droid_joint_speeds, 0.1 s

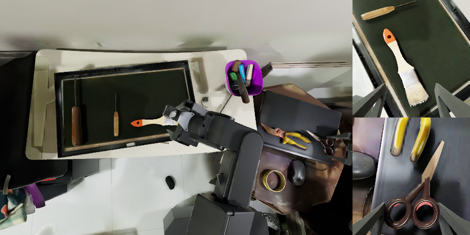R joints -59 41 65 -38 -3 66 -12, 527 -376 89, 23 47 -85, 96 -25 12, 70. L joints 65 -2 -37 38 34 85 -54, 654 246 238, 35 49 -80, 89 -45 11, 67. Camera 562 302 768, 18 -11 -98, -9 -99 10

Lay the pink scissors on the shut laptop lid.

[0.03, -0.01, 0.02, 0.00, 0.01, -0.05, -0.03, 0.37, -0.01, 0.05, 0.31, -0.09, -0.61, -0.18, -0.29, 0.33]
